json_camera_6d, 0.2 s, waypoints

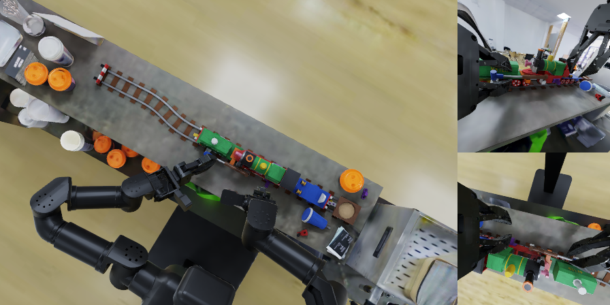R 108 166 1307, 5 1 100, 23 -97 0, 29. L -58 26 1363, 81 -38 45, -22 51 83, 24. Camera 1438, 0 -8 -100
{"right": {"position": [0.108, 0.166, 1.307], "rotation": [-0.973, -0.225, 0.051, 0.226, -0.974, 0.003], "gripper": 0.029}, "left": {"position": [-0.058, 0.026, 1.363], "rotation": [0.546, 0.771, -0.328, -0.222, 0.510, 0.831], "gripper": 0.024}}

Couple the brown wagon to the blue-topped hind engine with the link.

{"right": {"position": [0.108, 0.166, 1.308], "rotation": [-0.973, -0.226, 0.051, 0.226, -0.974, 0.003], "gripper": 0.030}, "left": {"position": [-0.069, 0.032, 1.356], "rotation": [0.545, 0.771, -0.329, -0.223, 0.511, 0.830], "gripper": 0.024}}
